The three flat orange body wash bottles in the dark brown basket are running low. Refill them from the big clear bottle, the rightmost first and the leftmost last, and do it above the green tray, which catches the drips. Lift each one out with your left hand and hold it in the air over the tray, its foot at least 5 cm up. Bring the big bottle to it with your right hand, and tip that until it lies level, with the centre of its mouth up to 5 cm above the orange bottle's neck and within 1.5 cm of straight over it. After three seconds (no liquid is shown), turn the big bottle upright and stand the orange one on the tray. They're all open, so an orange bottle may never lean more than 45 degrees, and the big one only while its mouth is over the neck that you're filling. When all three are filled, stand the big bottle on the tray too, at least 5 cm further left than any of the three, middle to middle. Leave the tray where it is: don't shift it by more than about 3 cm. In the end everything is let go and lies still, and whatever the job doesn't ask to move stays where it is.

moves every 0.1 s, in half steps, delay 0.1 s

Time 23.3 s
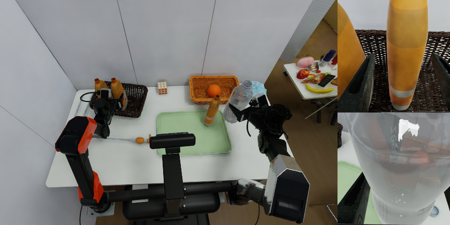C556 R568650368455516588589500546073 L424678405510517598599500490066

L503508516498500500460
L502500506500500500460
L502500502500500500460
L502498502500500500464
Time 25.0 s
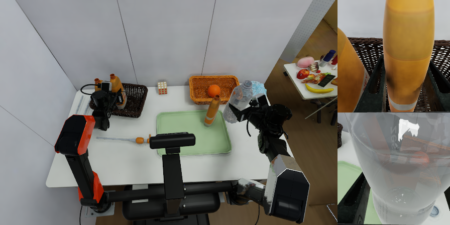C556 R568650368455516588589500546073 L425671409510522597599500490037

L498376498510500499490
L498398498510500499490
L498440498
L498468498
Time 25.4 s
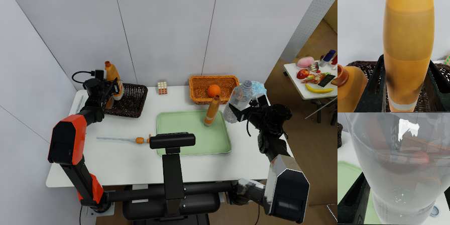C556 R568650368455516588589500546073 L425653409510519598599500490037

L496486498
L496488500
L498486498
L498488498
L498488498
L498490500
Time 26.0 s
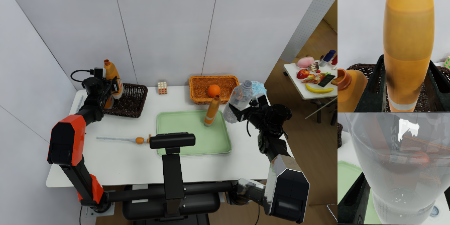C556 R568650368455516588589500546073 L425651409510519598599500490037

L500492500
L500496500
hold
hold
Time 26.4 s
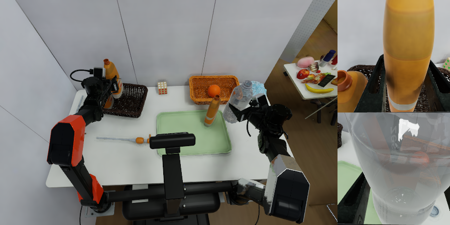C556 R568650368455516588589500546073 L425650409510518598599500490037

hold
L519500485500506500490
L538502470500512500490
L571502444500522500490
L596504425500528500490
L609502412500534500490
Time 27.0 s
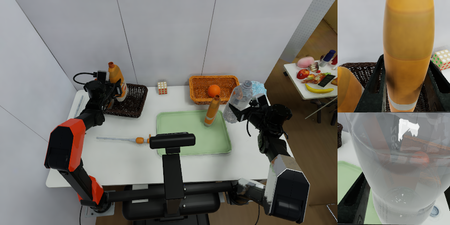C556 R568650368455516588589500546073 L437651400522518596597499478037

L611500408500536500490
L611502406500534500490
L613502406500534500490
R492496498500500492490 L611506408500536502490
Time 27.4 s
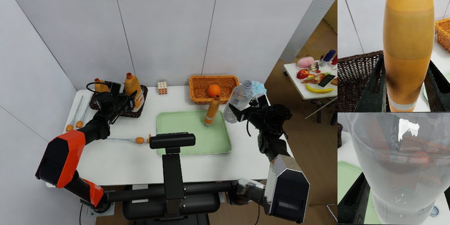C556 R568650368455516588589500546073 L457651385542518589590499457037

R484492495503500484490 L611506410500536502490
R470478490509500478490 L615510416500534500490
R463472488512498473490 L619512421500534500490
R459472486512496471490 L624520429500536502490
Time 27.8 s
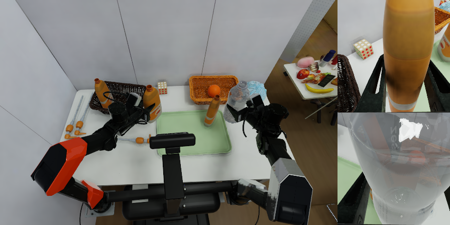C556 R565649368458520589589488545073 L479651368562517577578499437037

R461472486512498473490 L628528435498536504490
R459474486512498473490 L633532447498534502490
R459474486512496471490 L637534456498534502490
R459474486512496471490 L638540474498534504490
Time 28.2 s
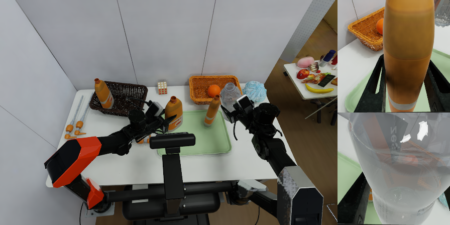C556 R557645365463523590582463543073 L507654355580516557558499419037

R461474488512496473490 L635546488498532504490
R465478488509496478490 L604544498498522504490
R472482490507498482490 L578542500498516506490
R482488495505498490490 L542528500498508504490
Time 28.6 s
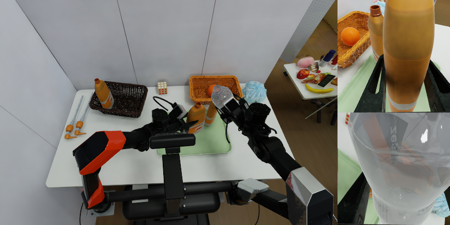C556 R552643363467524591575449541073 L526659353588516544545499410037

R492490498 L518514501
R498496500 L504508498
R500496500 L502504498
R500496502 L502504498
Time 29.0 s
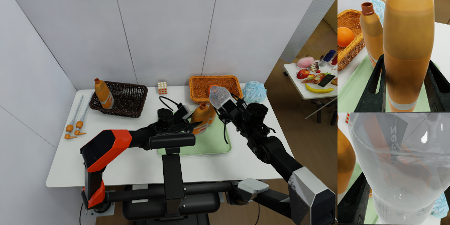C556 R550642363466524591573446541073 L529661353589517542543499410037

R500496502 L502504498
R498496500 L502504498
L502504498
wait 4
R498498502502500494490
R496498502505500486490
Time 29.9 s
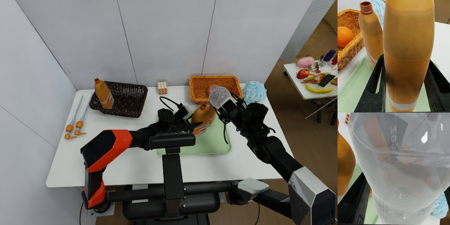C556 R550641363467523591572444540073 L529662353589518542542499409037

R500500504507498476490
R508506506510498469490
R518506509510500465490
R524508507510502463490
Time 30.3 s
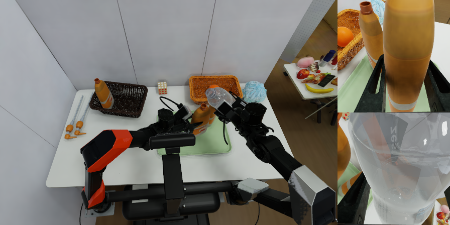C556 R551641364470523593557427537073 L529662353589518542542499409037

R526502507510502461490
R524496505510502461490
R522486505510502463490
R520480505512502463490
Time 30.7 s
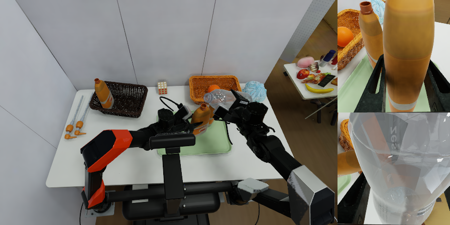C556 R555640365477523595533410529073 L529662353589518542542499409037

R516474505512502463490
R510474503510500463490
R506468500510500465490
R502466500510500467490
